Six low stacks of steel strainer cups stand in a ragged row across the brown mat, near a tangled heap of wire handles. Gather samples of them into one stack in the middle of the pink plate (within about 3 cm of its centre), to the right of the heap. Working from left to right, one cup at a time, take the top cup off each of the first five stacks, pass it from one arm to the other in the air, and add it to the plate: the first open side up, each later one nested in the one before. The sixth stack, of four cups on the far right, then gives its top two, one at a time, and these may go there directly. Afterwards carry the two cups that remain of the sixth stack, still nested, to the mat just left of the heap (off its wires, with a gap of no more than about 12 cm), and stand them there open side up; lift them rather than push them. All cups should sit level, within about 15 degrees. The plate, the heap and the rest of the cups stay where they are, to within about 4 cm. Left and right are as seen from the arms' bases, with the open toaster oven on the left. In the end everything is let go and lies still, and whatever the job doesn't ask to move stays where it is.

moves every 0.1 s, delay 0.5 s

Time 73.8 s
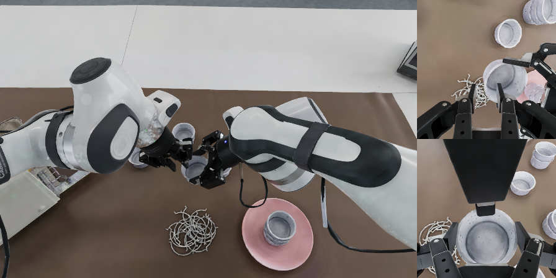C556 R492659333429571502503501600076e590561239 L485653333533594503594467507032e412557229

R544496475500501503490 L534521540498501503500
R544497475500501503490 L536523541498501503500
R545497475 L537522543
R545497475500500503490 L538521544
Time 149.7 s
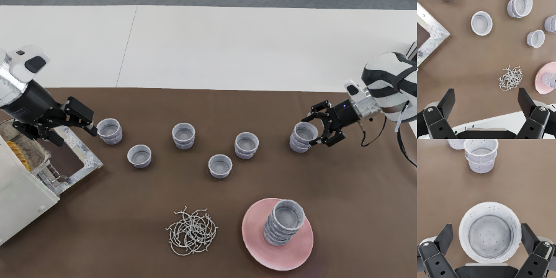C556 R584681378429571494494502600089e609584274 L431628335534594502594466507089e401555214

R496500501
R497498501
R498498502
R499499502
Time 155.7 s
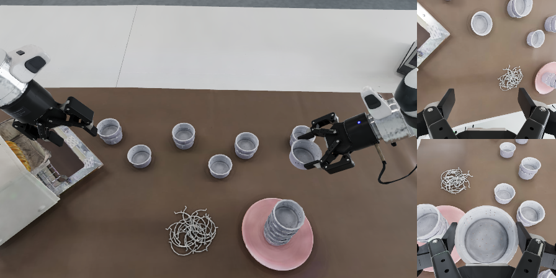C556 R561644335427568500501500600077e608555222 L431628335534594502594466507089e401555214

R488497451500502497490
R490504455500503497490
R492511461500503497490
R492515465500503498490
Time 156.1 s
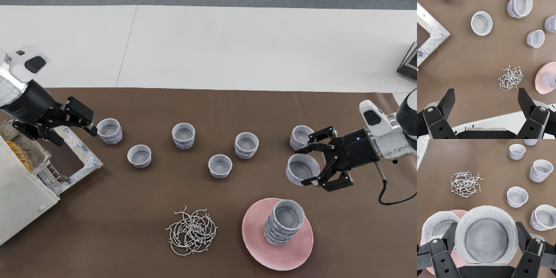C556 R556644324427568500501500600077e609554212 L431628335534594502594466507089e401555214

R492515468500503499490
R493511472500503499490
R495509478
R497507483
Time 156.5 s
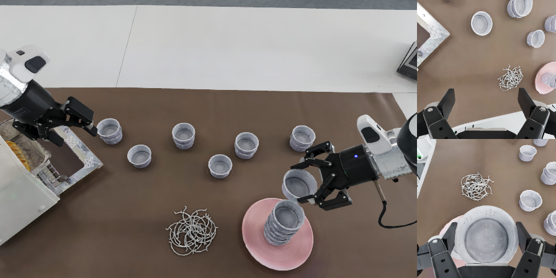C556 R552644313428569500500501600077e610555202 L431628335534594502594466507089e401555214

R498507486
R498507488
R498508489
R498509489
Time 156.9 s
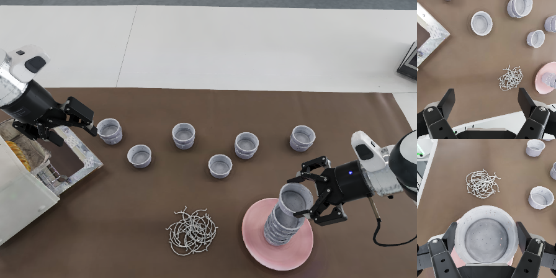C556 R550649307429570500502502600077e611555198 L431628335534594502594466507089e401555214

R497507490
R497505491
R497502492
R497501492
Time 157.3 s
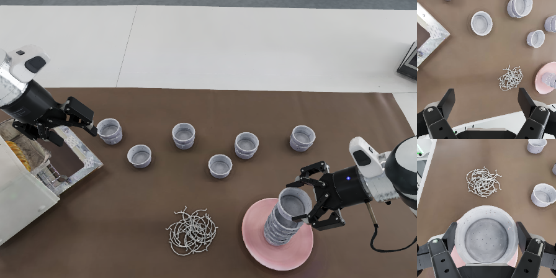C556 R550652306429570500503503600077e611556197 L431628335534594502594466507089e401555214

R497501492
R497501492
R498501492
R499499493
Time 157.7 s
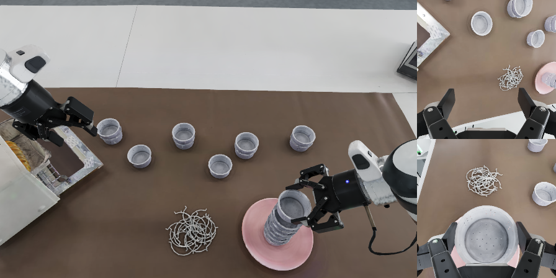C556 R550653305429570501503502600077e611556197 L431628335534594502594466507089e401555214

R500497495
R501497496
R501497498
hold
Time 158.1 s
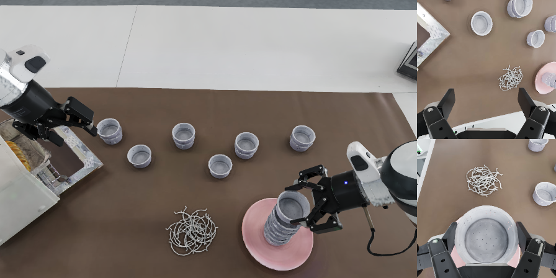C556 R550654305429570501503502600077e611556197 L431628335534594502594466507089e401555214

hold
hold
hold
hold
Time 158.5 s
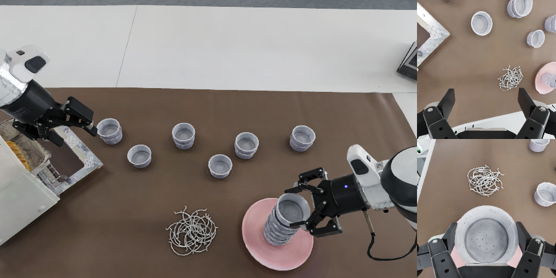C556 R549654303429571502503501600077e612556195 L431628335534594502594466507089e401555214

hold
hold
hold
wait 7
R500506502
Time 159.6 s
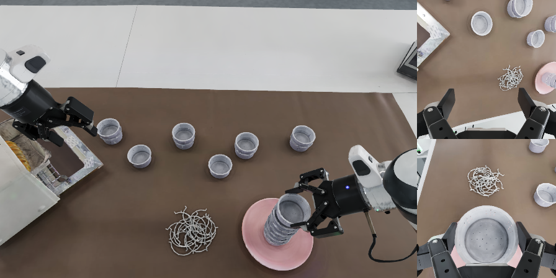C556 R549653303429570502503501600077e612556194 L431628335534594502594466507089e401555214

R500512501
R499517501
R499521501
R498517500
R498512499
R497507499502498500490
R497504499503498500490
R497504499503498500514
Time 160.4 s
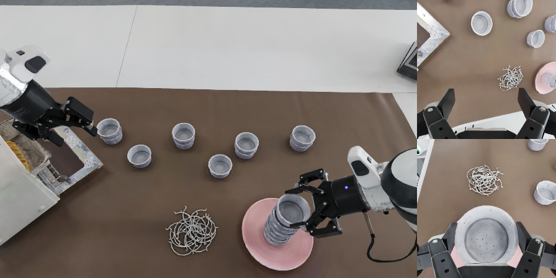C556 R550655303429571502505502600077e611556195 L431628335534594502594466507089e401555214

R497504498502498500511
R498504498501498500511
R499503498501499500508
R499502499
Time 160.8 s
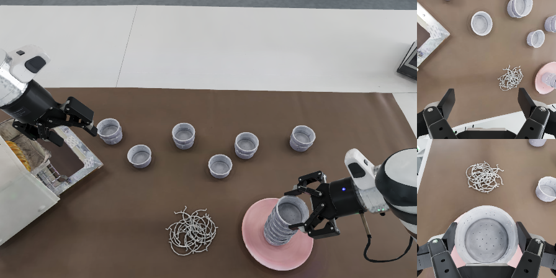C556 R550658304429571502505503600077e611556197 L431628335534594502594466507089e401555214

hold
hold
hold
hold
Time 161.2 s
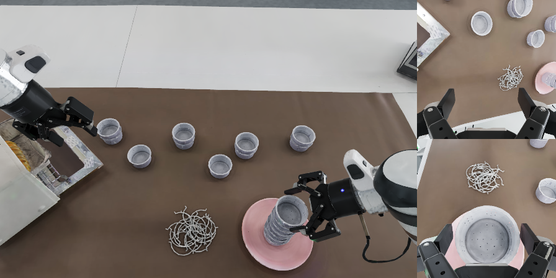C556 R549658303429571502504501600088e611556197 L431628335534594502594466507089e401555214

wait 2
R508492501
R516484500500499501500
R528477505
R539471508500498502500
R545468508500498502500
R544479515500497502500
R541491521500497501500
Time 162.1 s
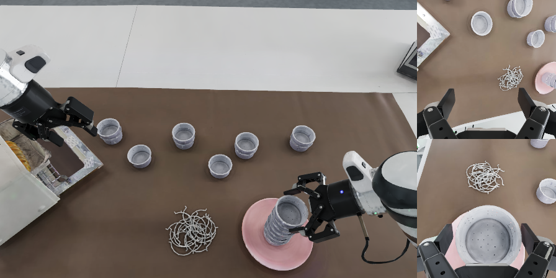C556 R549659303429570502504500600088e611556198 L431628335534594502594466507089e401555214

R538504527499497500500
R529510523498496499500
R528516527497496498500
R529519530496495499500
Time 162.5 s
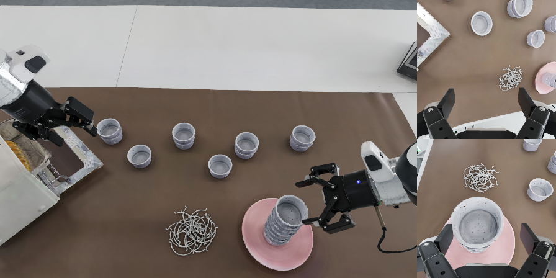C556 R557653307427568503504500600088e612555198 L431628335534594502594466507089e401555214

R531519535496495499500
R528515529497496500500
R528516531497496500500
R528516532497497501500
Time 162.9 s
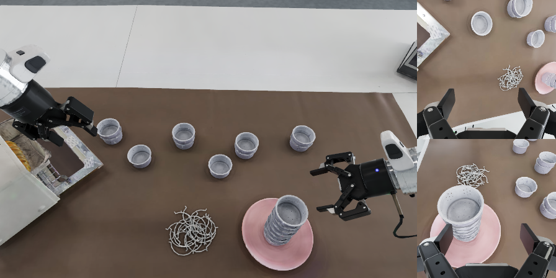C556 R566652314425566505505497600088e612555203 L431628335534594502594466507089e401555214

R530515535498497501500
R525511529498497502500
R525512531498498502500
R525512534498498503500
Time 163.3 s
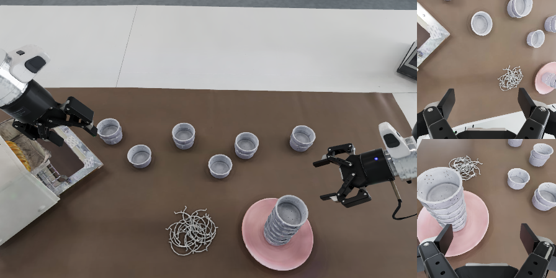C556 R572657323425566503503498600088e611555217 L431628335534594502594466507089e401555214

R528513538498498503500
R524510531498498503500
R525512532498498503500
R526513534498498503500
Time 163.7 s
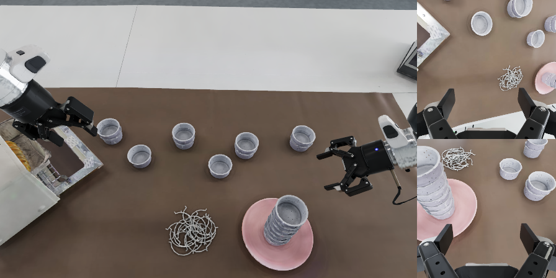C556 R578662332425566502501499600088e610557229 L431628335534594502594466507089e401555214

R529514537498498503500
R525511531498498503500
R526512532498498503500
R527513534498498503500
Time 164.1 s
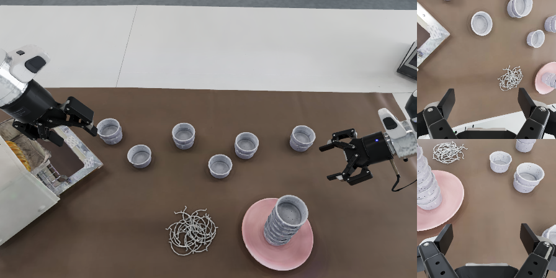C556 R584667341424565501501499600088e610560241 L431628335534594502594466507089e401555214

R529513537499498504500
R525510530499498503500
R525512531498498503500
R524514533498497503500
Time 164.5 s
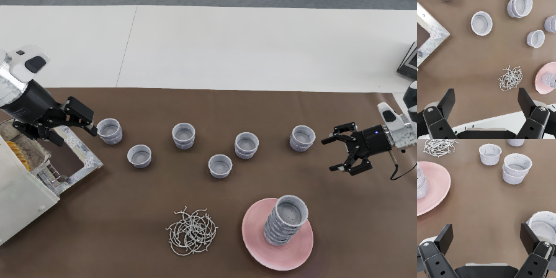C556 R590671351423564500500499600088e610566253 L431628335534594502594466507089e401555214

R525515538498497504500
R522512531498498503500
R513516528498498503500
R504516524498498503500
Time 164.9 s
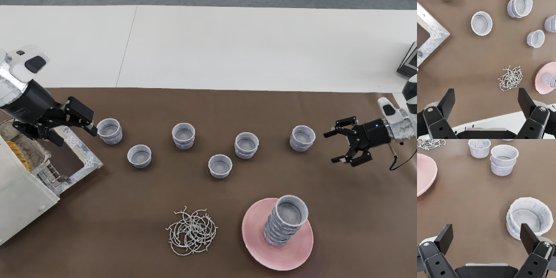C556 R595676360422562500500499600088e612573263 L431628335534594502594466507089e401555214

R498515522498498503500
R498512519498498503500
R500510517498499503500
R504504511497499503500
